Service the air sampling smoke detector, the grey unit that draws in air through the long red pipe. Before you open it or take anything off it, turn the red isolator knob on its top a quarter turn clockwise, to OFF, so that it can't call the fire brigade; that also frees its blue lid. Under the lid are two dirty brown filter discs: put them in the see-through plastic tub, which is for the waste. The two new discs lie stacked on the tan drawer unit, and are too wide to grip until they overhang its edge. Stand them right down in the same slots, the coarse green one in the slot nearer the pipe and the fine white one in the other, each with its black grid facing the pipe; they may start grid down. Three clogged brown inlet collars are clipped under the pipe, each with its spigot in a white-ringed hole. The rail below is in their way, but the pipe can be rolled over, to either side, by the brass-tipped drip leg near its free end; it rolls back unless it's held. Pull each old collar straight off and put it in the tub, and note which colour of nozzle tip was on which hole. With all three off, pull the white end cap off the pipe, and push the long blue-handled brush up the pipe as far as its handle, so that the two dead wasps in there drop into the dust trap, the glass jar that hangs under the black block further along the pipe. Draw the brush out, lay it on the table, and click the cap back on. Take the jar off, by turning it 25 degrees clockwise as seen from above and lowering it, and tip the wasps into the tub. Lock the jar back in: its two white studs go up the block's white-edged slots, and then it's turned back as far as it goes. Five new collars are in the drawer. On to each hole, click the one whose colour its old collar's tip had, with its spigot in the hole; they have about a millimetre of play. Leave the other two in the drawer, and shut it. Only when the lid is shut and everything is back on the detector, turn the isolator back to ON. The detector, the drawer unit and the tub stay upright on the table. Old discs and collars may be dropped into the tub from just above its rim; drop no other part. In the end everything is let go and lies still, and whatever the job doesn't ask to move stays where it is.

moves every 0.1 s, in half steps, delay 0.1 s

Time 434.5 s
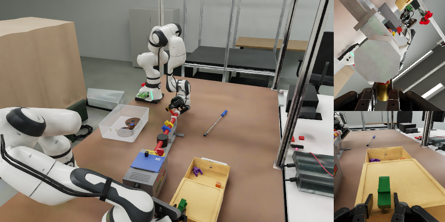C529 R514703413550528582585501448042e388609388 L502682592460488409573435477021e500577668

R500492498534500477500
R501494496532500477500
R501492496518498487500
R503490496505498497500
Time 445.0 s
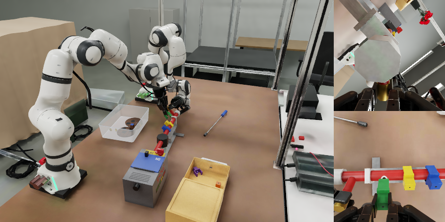C529 R499683575525597493471501404023e411565500 L502682592460488409573435477021e500577668

R514522498
R510512498
R508508499
R509510497
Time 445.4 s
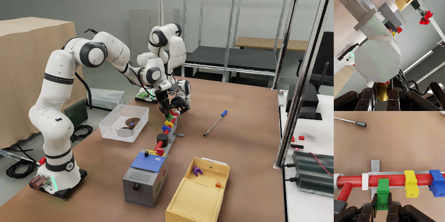C529 R502686575525597493471501404023e412567501 L502682592460488409573435477021e500577668

R510512500
R506510499
R508506499
R510510498
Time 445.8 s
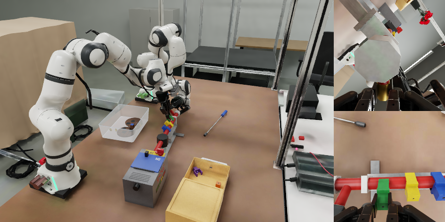C529 R503688574525597493471501404023e414568502 L502682592460488409573435477021e500577668

R512512498
R515516496
R515516496
R511512496
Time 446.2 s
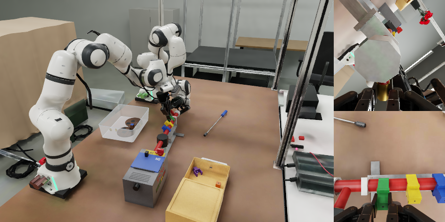C529 R504690574525597493471501404023e414568502 L502682592460488409573435477021e500577668

R505504497
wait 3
R504502499
R507506497
R507506497500500502514
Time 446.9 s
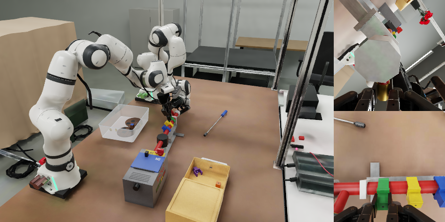C529 R505691574525597493471501404023e415569502 L502682592460488409573435477021e500577668

R507504497500500502510
R496476499500500500510
R487452504
R481430505
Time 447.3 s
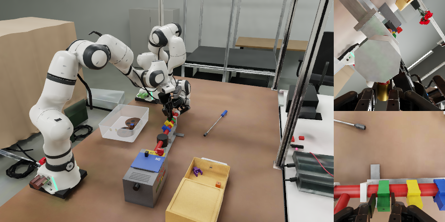C529 R506688574525597494471501404032e415569502 L502682592460488409573435477021e500577668

R486426502
R492434501
R494444501
R496472501
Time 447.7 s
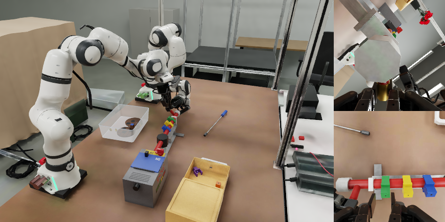C529 R504671574525597494471501404032e410564498 L502682592460488409573435477021e500577668

R496496501
R496508501
R497504504
hold
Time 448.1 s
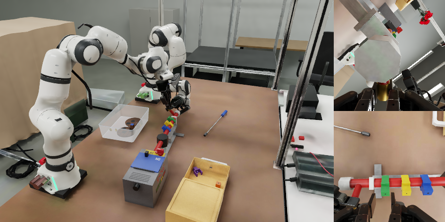C529 R504671574525597493471501404032e410563497 L502682592460488409573435477021e500577668

hold
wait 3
R519504481501502504468 L496508501494500485514
R541506460501502506468 L489514504490500470508
R555506448501502506470 L487516504489500466508
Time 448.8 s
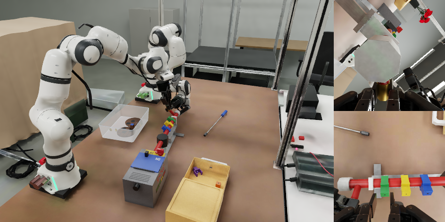C529 R507671570522597494470501405019e411564496 L501684592459490409565427479029e500577667

R547506455501502504481 L485510504487500466500
R540506462501502504491 L485510504485500465500
R545506454503502507500 L487512504485502465500
R548508453503502507500 L489512504487502466500
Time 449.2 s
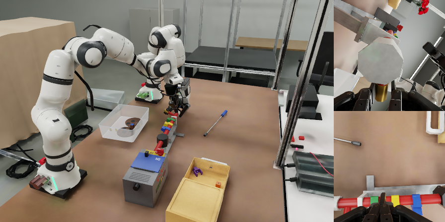C529 R517673560519598495468501405000e416566495 L498689593457494410542410486029e499579664

R547506455501502506500 L490510502487502468500
R545506458501502504500 L491512503487500468500
R547506459501502506500 L491514503485500465500
R545508454503502507500 L494516501487500466500
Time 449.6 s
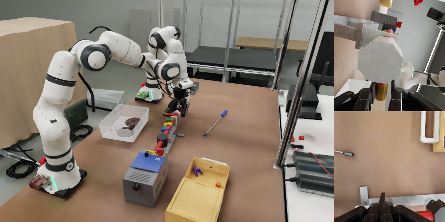C529 R527674550515599496466501406000e421569493 L497693594456499410517402493029e497580662

R545510456503502507500 L494514499487502466500
R545514456 L498514500487502466500
R545516456501502504500 L498514500485500467500
R545522458501502506500 L500514498485500467500
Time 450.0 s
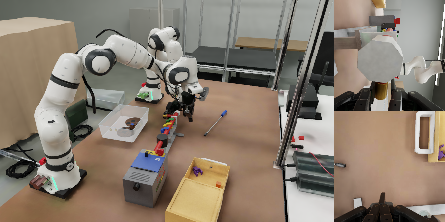C529 R535677542512599497465501406000e427572492 L497697594455503411493400500029e496582660

R545522458 L500516498487500466500
R545526460501502504500 L503514496487502466500e501504496
R540528462 L505512497487500466500e503506496
R543530460501500504500 L507512497485500467500
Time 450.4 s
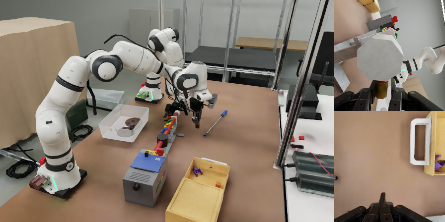C529 R545682533508600498463501407000e434579491 L498702593456508410467406508029e495583658

R543530460501502504500 L507514495485500467500
R542528462501502504500 L507514495487502466500
R543528460501500504500 L509510493487502466500
R543528460501502504500 L511508494487500466500
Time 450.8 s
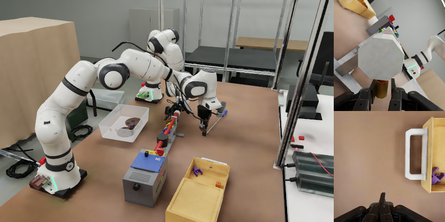C529 R554690523505600498462500407000e443588489 L500707593459512410441421516029e495586656

R543530460501502504500 L513510494487500468500
R542530462501500504500 L513510496487502466500
R542530464503502505500 L513508494487502466500
R540536466 L515504492487500466500
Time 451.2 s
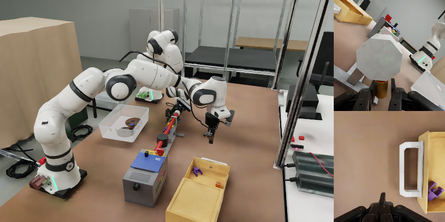C529 R562696515503600499461500408000e449598486 L503710592462515409424438522029e493587655

R535544467501500504500 L515504492485500465500
R523554481 L518504491487502468500
R516558490 L520504491487502468500
R507560495 L522498491491500480507
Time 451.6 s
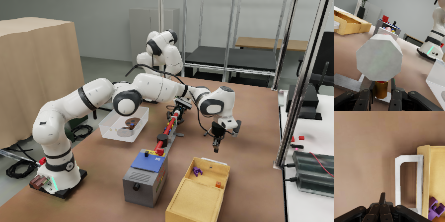C529 R568707509500600500461500408000e455613484 L508712590466517408411462526029e492588654

R503560496 L522496491495500493507
R490540472 L524496490496502497506
R482516449 L524498490
R472494433 L511496496496502501508
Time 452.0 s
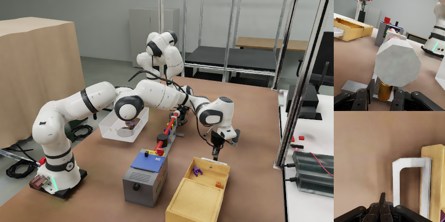C529 R566718504500600500460500408000e455614482 L514713588467518407409469527036e492590653

R470494435 L502494500496500501508
R471504441 L504488525498500502508e496502497
R471504439 L513484545e500500500
R471500437 L515480557
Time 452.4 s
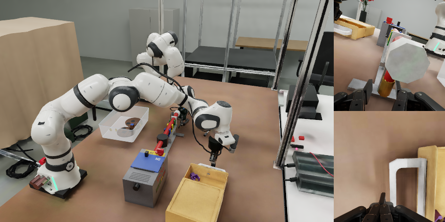C529 R561717491500600500460500408000e453602477 L516712593468518407408469526045e494590652

R471498437 L514482557
R471500439 L514482555
R471500439 L516480555
R471500439 L505486531
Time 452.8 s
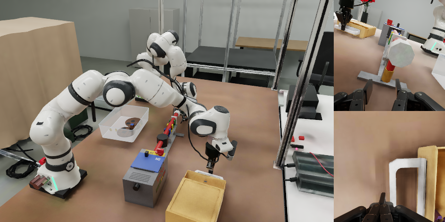C529 R556717479500600500460500408000e450595473 L520710603468518407408469526045e496590653

R471498439 L497490508e492512489
R477498454 L491494495e482514483
R485498469 L494494497
R492500489 L498492500
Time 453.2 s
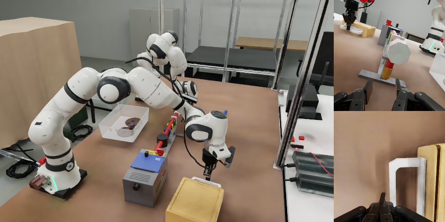C529 R551717468500600500460500408000e448590469 L520710605467518407409469527045e495591652

R497500495 L500490502
R501472504500500500534 L496494499
R504444513500500500534 L496498497e486512488
R504442515500500502531 Le484514485
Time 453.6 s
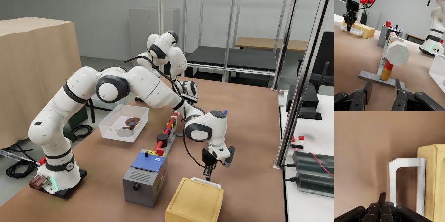C529 R551712469501600501461501408012e447588469 L520709606467516407409469527045e495592652

R499446506500500502521
R501446496498500500512
R499428496 L504498501
R494422499
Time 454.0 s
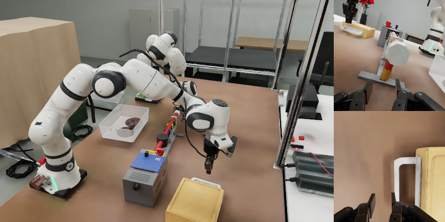C529 R552699470501600501461501408034e444583469 L521709606467516407409469527045e493593651

R496438497 Le484514487
R499448496 Le482516485
R498460498
R498466498
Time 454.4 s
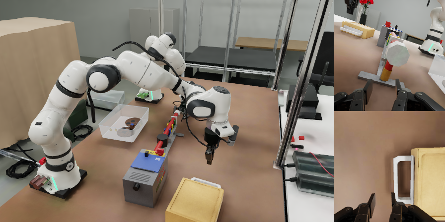C529 R552687470501600501461501408034e440579469 L520709605467517407409469527045e492594649

R499474496 L504498503
R499474496
R498476498 Le485512490
R498482498 Le484514487
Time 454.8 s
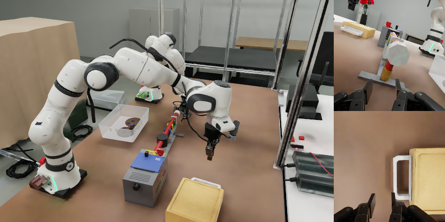C529 R552682470501600501461501408034e439577469 L520709606467516407409469527045e491595649

R498486498
R499486496
R498482498 L504498501
R498484498
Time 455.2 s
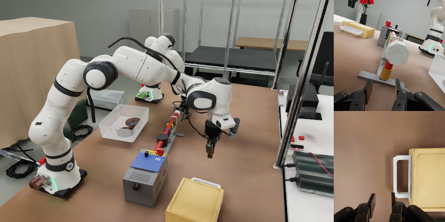C529 R552679470501600501461501408034e438577469 L520709606467517407409469527045e489596648

R498490498 Le487510492
R499498496 Le487510492
R499500496
hold
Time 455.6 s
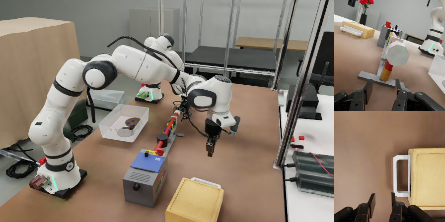C529 R552678470500600501461501408034e438576469 L520709606467517407409469527045e488597647

hold
hold
hold
hold
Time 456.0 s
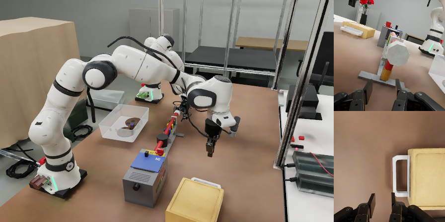C529 R552678470500600500461501408034e437576469 L520709606467516407409469527045e488597647

hold
R494498501e496496501
R481492507e486484500
R463486517e467468501
R444482524502498500500e451454501
R427482529e437446500
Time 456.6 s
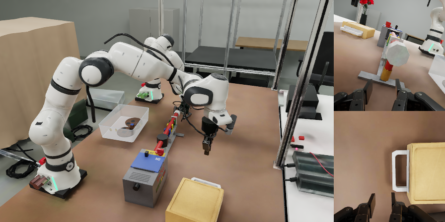C529 R544675473499600501461500408034e431570469 L520709606467516407409469527045e488597647

R412482531502496498500e426442497
R400486533500494498500e413440497
R388492531500494498500e406444496
R386498529500494498500e404452493
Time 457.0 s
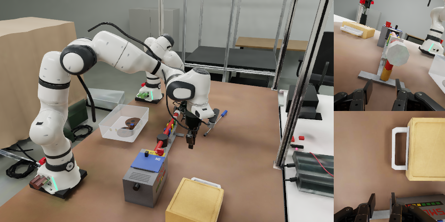C529 R524672480499600501465501406034e415559468 L520709606467516407409469527045e488597647

R387502525500494498500e404460491
R390506519498494498500e408468492
R401510515498494498500e416476491
R417512512e430484493
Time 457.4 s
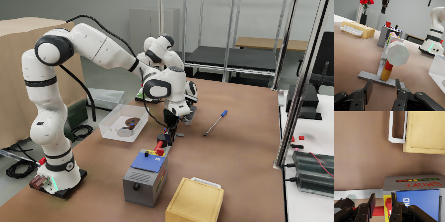C529 R500673484500600501469501405034e397552467 L520709606467516407409469527045e488597647

R441510505498496498500e450490494
R467506501e470496497
R490502500e490498498
hold
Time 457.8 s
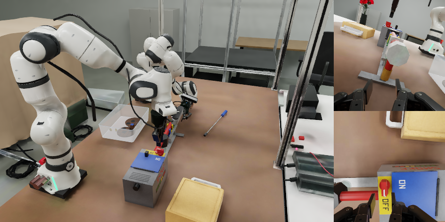C529 R491674485500600500471500404034e389550466 L520709606467516407409469527045e488597647

hold
hold
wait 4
R502514500
R502530500
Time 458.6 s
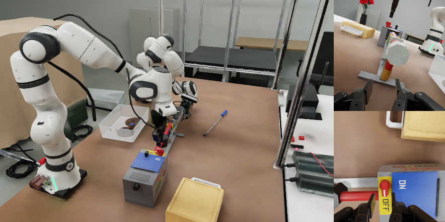C529 R492675485501600500471500404034e389550466 L520709606467516407409469527045e488597647

R504542501
R504540499
R504532499
R502532498
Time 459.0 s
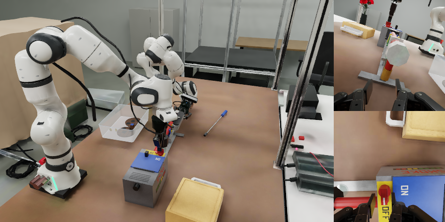C529 R493683485500600500471500404034e394551467 L520709606467516407409469527045e488597647

R500520500
R500508500
R500498500500500500466
R498498500500500500466
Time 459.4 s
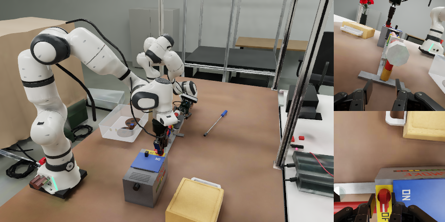C529 R493686485501600500471500404031e397552467 L520709606467516407409469527045e488597647

R498498500500500500469
R498498500500500500479
R498498502500454500487
R498498502500408500487
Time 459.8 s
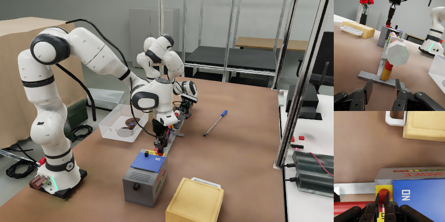C529 R493686485501600500486500401013e397552468 L520709606467516407409469527045e488597647

R498498500502398502487
R498498500502400502490
R498498500500400502490
R498498500500398500490
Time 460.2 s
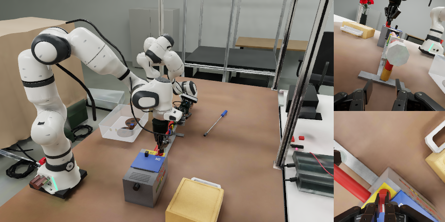C529 R493686485500600500560500420013e396552468 L520709606467516407409469527045e488597647

R498498498500402500490
R498498498502406500490
R500498498502444500490
R500498498500482500490
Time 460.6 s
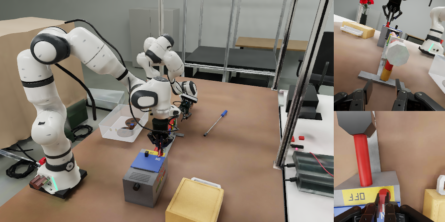C529 R493686485500600500596500471013e396552468 L520709606467516407409469527045e488597647

hold
hold
R500498498500500500523
R500498498500500500523
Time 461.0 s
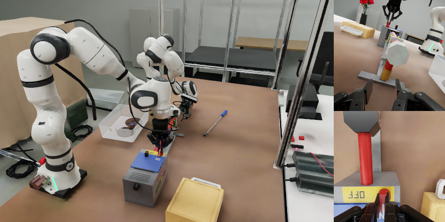C529 R493686485500600500596500472014e394551468 L520709606467516407409469527045e488597647

R500458498500500500522
R498420500500500500514
R498396500
R496406501
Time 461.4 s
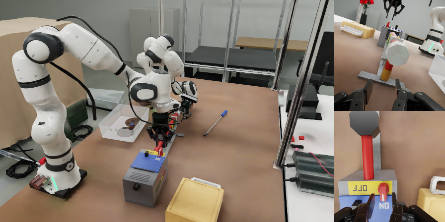C529 R493671484501600500596499472036e389550466 L520709606467516407409469527045e488597647

R499456504
R499490504
R497510504
R502506502
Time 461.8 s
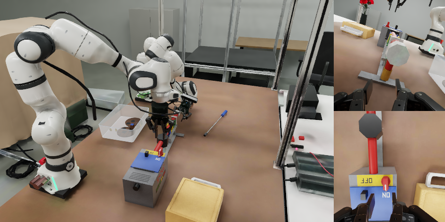C529 R493666484500600500596500472036e384550465 L520709606467516407409469527045e488597647

hold
hold
hold
hold
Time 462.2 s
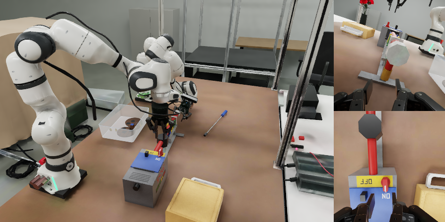C529 R493666485500600500596500472036e385550465 L520709606467516407409469527045e488597647

hold
hold
hold
hold
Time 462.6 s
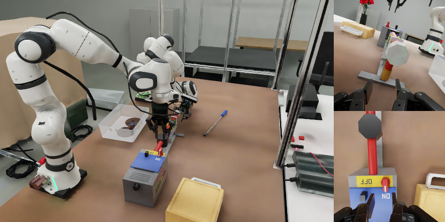C529 R493666485500600500596500472036e385550465 L520709606467516407409469527045e488597647

hold
hold
hold
hold
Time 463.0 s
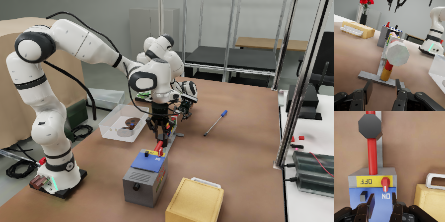C529 R493666485500600500596500472036e385550465 L520709606467516407409469527045e488597647

done
